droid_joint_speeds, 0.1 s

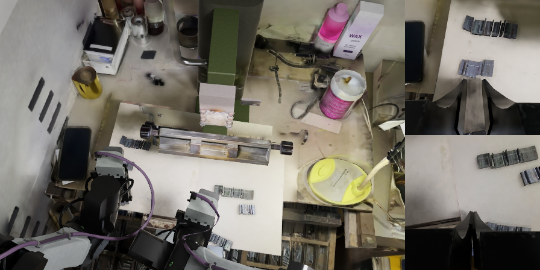R joints 71 87 42 -36 56 79, 196 -34 51, 81 -19 -56, -23 -97 -1, 0. L joints -21 80 9 43 -21 -11, 300 178 20, 89 5 -45, 5 -100 -1, 20. Camera 9 -44 901, 43 2 -90, 9 -100 2

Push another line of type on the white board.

[0.29, -0.22, -0.23, -0.30, 0.05, 0.31, 1.00, -0.02, 0.07, 0.00, 0.07, -0.02, -0.01, 0.77]
